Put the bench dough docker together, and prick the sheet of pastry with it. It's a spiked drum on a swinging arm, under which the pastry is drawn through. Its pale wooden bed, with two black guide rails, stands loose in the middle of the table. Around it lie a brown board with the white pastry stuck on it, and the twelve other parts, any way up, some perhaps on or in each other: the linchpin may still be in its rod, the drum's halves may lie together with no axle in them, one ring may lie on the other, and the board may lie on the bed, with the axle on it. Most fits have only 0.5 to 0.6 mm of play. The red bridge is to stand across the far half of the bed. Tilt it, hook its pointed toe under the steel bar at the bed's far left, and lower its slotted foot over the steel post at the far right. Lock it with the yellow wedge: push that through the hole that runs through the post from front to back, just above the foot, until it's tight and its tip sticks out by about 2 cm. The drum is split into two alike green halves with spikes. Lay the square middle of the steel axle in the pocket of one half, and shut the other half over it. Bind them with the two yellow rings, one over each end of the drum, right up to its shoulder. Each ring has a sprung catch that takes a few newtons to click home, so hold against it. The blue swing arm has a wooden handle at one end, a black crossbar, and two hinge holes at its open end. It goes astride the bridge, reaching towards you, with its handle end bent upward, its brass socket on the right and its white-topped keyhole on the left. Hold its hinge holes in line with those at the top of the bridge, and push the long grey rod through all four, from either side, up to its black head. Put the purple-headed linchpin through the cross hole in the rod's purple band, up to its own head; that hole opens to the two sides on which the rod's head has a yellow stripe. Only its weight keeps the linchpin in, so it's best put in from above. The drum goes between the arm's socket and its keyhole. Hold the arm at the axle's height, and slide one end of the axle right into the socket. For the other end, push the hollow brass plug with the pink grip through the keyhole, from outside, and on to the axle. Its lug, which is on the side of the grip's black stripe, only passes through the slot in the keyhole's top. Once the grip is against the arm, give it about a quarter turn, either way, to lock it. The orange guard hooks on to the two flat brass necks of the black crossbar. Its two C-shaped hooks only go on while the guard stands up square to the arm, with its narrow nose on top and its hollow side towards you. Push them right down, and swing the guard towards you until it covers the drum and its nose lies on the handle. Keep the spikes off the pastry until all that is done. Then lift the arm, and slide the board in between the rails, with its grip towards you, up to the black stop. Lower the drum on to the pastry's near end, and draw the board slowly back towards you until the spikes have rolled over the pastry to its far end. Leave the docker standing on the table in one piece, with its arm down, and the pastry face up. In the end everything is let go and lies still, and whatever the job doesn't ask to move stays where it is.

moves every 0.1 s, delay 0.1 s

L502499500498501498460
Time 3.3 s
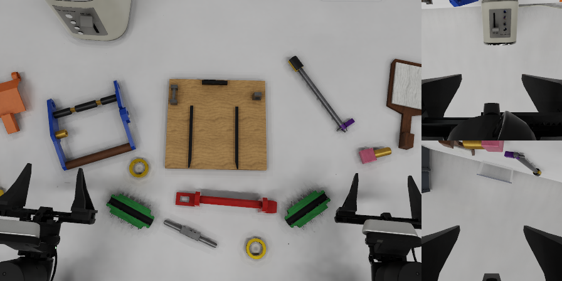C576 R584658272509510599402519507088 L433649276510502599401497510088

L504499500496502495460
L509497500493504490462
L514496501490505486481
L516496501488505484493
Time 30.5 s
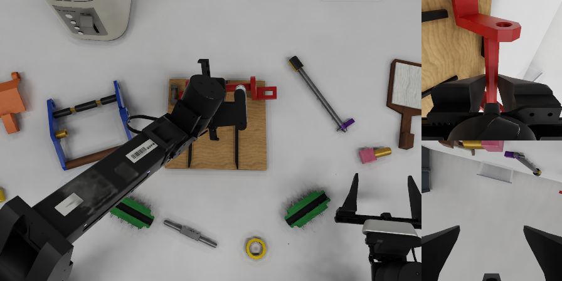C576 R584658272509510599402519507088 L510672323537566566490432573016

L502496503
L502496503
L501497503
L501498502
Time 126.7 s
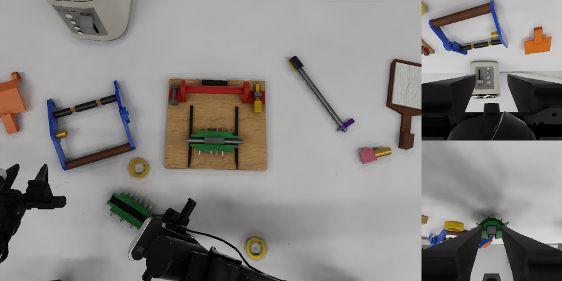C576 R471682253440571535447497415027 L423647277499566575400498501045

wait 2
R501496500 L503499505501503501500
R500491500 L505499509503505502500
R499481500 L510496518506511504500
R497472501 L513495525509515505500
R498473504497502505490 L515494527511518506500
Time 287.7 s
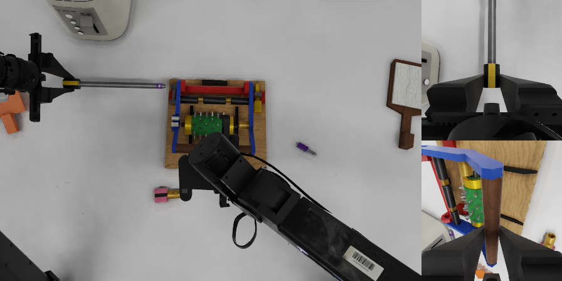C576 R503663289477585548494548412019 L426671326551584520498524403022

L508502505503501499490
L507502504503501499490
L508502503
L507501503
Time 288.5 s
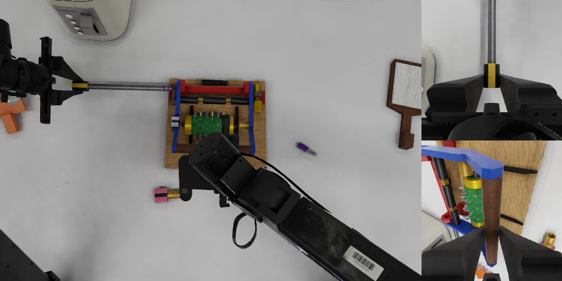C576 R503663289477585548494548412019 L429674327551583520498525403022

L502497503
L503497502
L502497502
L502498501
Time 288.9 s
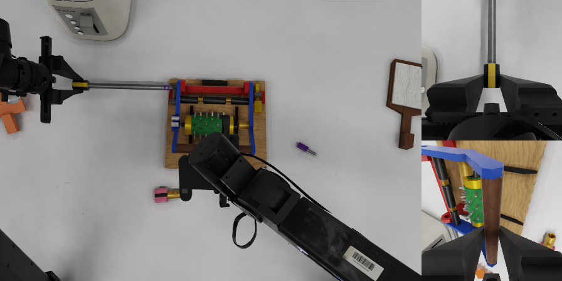C576 R503663289477585548494548412019 L430674327552583521498526403022

hold
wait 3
L501500500
L502500500
L504500501
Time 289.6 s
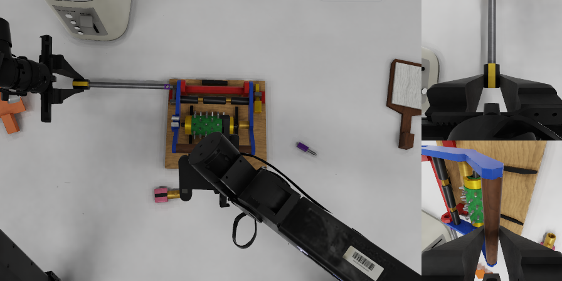C576 R503663289477585548494548412019 L430673327552583521498526404022

L505500501
L506500500
L506500500
L507500500
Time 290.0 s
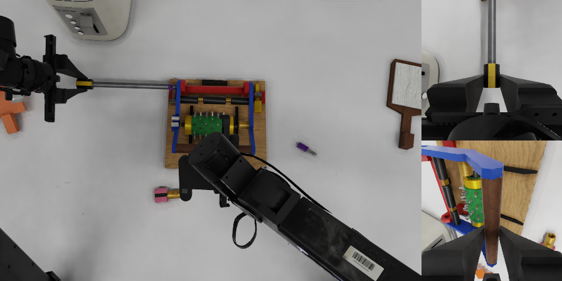C576 R503663289477585548494548412019 L432673327552582521497527404022

L507501500
L506501500
L504501500
hold
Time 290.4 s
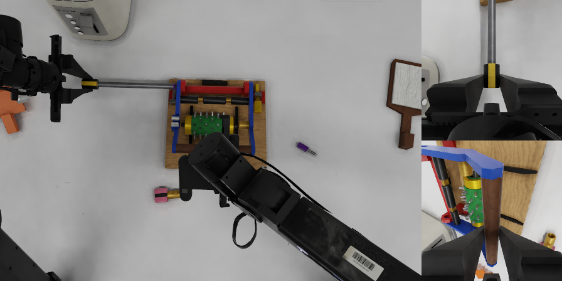C576 R503663289477585548494548412019 L435673327553582522498527404022

hold
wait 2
L508500500
L515500500
L525500500
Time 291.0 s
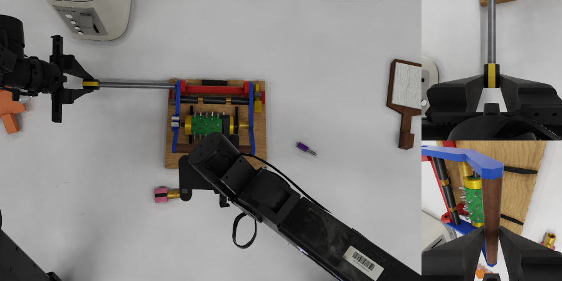C576 R503663289477585548494548412019 L436673327551583522498527404022

L532500500
L531499500
L528499500500499498490
L527500500
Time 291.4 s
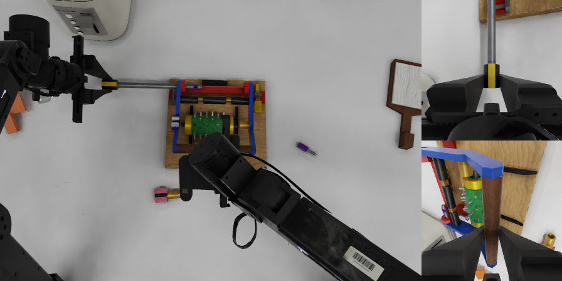C576 R504663289477585548494548412019 L447673327552583521498526404022

L527500500
L527500501
L527500501
L517500501
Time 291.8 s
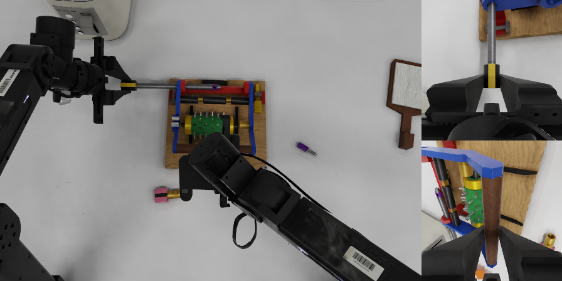C576 R504663289477585548494548412019 L457673327552582522498526404022

L515500501
L515500501
L516500501
L511500501
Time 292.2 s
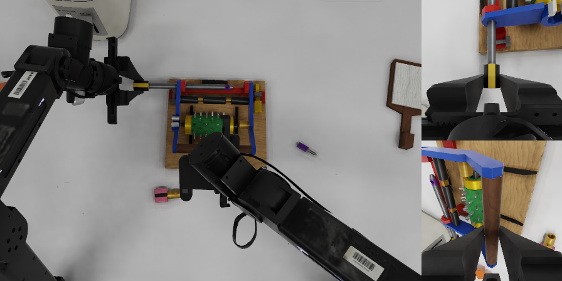C576 R504663289477585548494548412019 L464673326552582522499526404022

L508500501
L508500501
L509500501
L508500501
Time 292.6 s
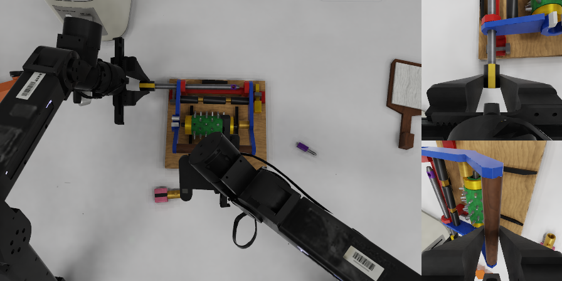C576 R504663289477585548494547412019 L467673326552583522499526404022

L507500501
L508501501
L509500501
L509500502
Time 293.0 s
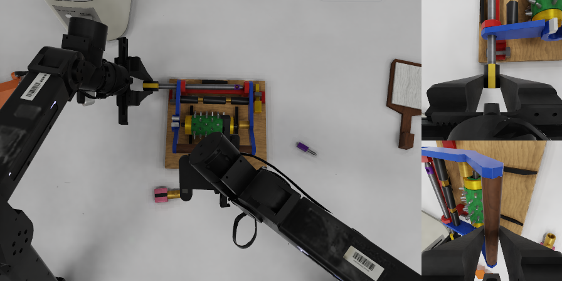C576 R504663289477585548494547412019 L468673326552583522499526404022

L506501502
L504501501
L503501501
L503501501
L503501502
L503501502
L503500501
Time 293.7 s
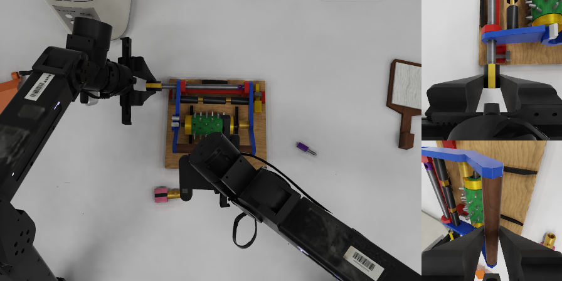C576 R504663289477585548494547412019 L470673326552583522499526404022

L502500501
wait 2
L502500501
L503500501
L505500501
L507500501
L508500501
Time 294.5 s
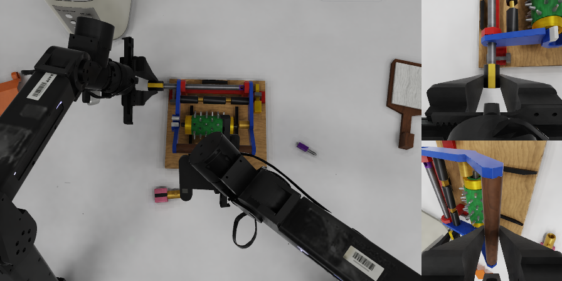C576 R504663289477585548494547412019 L471673326552583522498527404022

L508500500
L505500500
L503500501
L503500501
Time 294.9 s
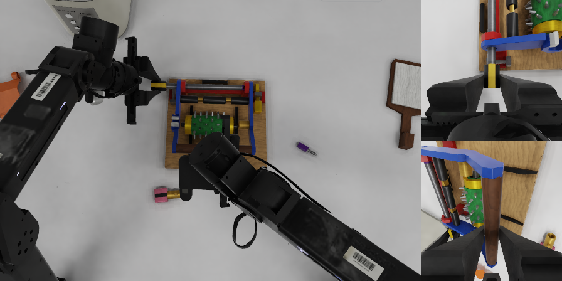C576 R503663289477585548494548412019 L472673326552583522498527404022

L503500500
L503500501
L503500501
L503500501
L503500501
L505500500
L507500500
L511500501
L513500500
L514500500
L510500500
L506500500
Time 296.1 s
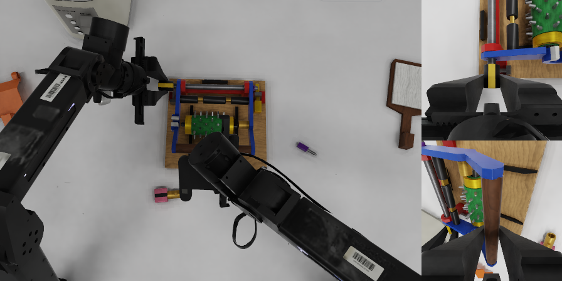C576 R503663289476585548494548412019 L477673326552582522498527404022

L505500500500500499490
L507499499500501498490
L507499499
L508498499500501497490
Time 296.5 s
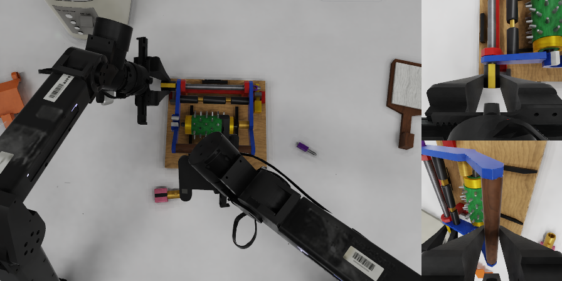C576 R503663289476585548494548412019 L478673326552582522498527404022

L509497498499502497490
L508497498500502497490
L507498498500502497490
L507498498500502497490
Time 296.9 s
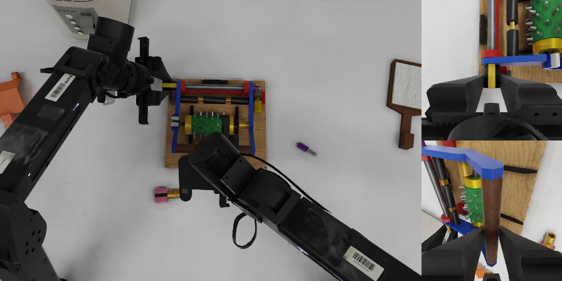C576 R503663289476585548494548412019 L478673326553582522498527404022

L507498498500502497490
L507498498500502497490
L507497498500502497490
L507497498500502497490
L507497498500502497490
L503499499500501498490
L500500500500500499490
L499500501500499500490
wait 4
L499500500500500500514
L499500500500500500512
L498501500500499501509
L489505501499497504500
L489504501499498504500
